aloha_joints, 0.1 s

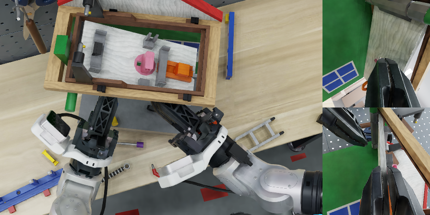R joints -37 -29 66 4 -41 19 -47, 287 23 209, 75 59 29, -12 -32 94, 7. L joints -28 5 18 33 -57 29 -69, 315 81 198, 68 -53 51, -55 9 83, 0. Camera 116 59 791, 26 -6 -96, -24 -97 0
[-0.495, 0.080, 0.314, 0.584, -0.999, 0.515, -1.205, 0.00, -0.652, -0.512, 1.157, 0.065, -0.724, 0.334, -0.812, 0.08]

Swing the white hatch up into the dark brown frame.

[-0.564, 0.055, 0.293, 0.681, -0.963, 0.448, -1.243, 0.00, -0.652, -0.512, 1.157, 0.065, -0.724, 0.334, -0.812, 0.00]
